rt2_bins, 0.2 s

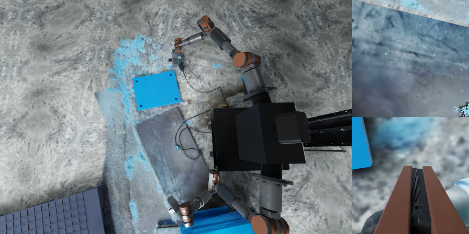R 446 -803 135, 16 -21 -96, 5 -97 22, 0. L 467 440 360, 29 -1 -96, 58 -80 19, 72. Camera 444 62 1497, -1 -21 -98, -100 3 0

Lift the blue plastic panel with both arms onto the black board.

0 130 128 128 128 130 133 255 128 128 128 128 128 128 3
